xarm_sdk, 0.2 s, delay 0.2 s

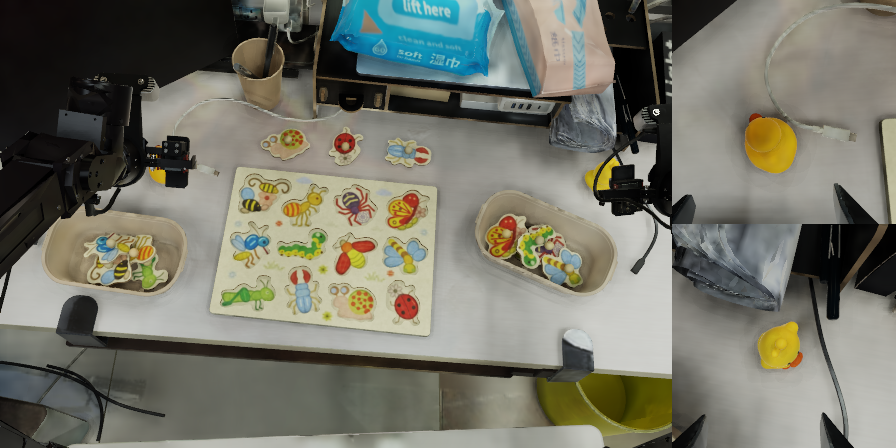R 398 -397 107, 55 8 -83, 14 -99 0, 53. L 416 248 100, 54 -3 -84, -6 -100 0, 72. Camera -3 -2 850, 40 -1 -91, 3 -100 2
right.set_servo_cartesian([398.4, -397.4, 106.8, 180.0, -33.7, 8.1])
right.set_gripper_position(516)
left.set_servo_cartesian([415.7, 248.4, 99.6, 180.0, -32.5, -3.5])
left.set_gripper_position(707)

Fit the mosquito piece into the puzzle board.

right.set_servo_cartesian([382.0, -357.9, 107.1, 180.7, -28.9, 7.2])
right.set_gripper_position(0)
left.set_servo_cartesian([401.7, 257.0, 96.9, 179.6, -24.8, -2.7])
left.set_gripper_position(241)
